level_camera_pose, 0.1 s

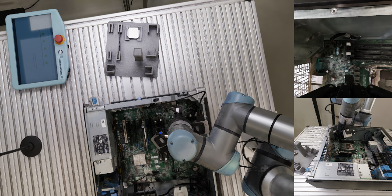R 119 1008 -19, 9 97 21, 16 19 -97, 0. Camera 1088, 0 100 6, 100 0 0
R530752245509597521516519403000

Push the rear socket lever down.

R535750250516595526518523404000
